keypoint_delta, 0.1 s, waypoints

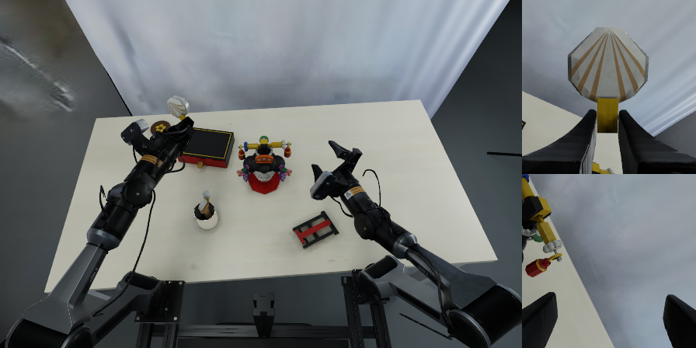R 163 658 459, -36 16 92, 45 -84 32, 77. L -187 538 473, 31 14 94, 71 -70 -13, 14. Camera 934, -1 85 53, 100 1 0

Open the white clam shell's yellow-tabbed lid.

R499500500498503498502495501 L507482498499496500518475499
